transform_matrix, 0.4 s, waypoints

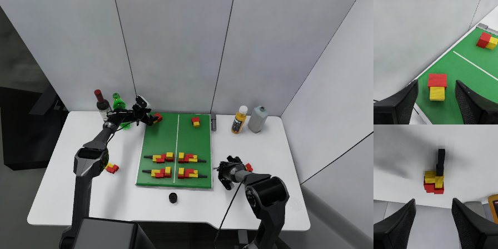R 344 -315 66, 38 -54 -75, 82 58 0, 53. L 610 138 97, 55 -58 -60, -73 -68 -1, 58. Camera -88 -39 1027, 57 0 -82, 4 -100 3
right matrix: -0.431 0.817 0.383 0.344 0.612 0.577 -0.540 -0.315 -0.663 0.002 -0.749 0.066; gripper: 0.053
left matrix: 0.405 -0.732 0.548 0.610 -0.444 -0.681 -0.583 0.138 0.799 -0.007 -0.601 0.097; gripper: 0.058

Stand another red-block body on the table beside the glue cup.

right matrix: -0.431 0.817 0.384 0.345 0.612 0.577 -0.540 -0.315 -0.663 0.002 -0.749 0.066
left matrix: 0.409 -0.736 0.540 0.625 -0.449 -0.678 -0.583 0.120 0.795 -0.004 -0.607 0.053
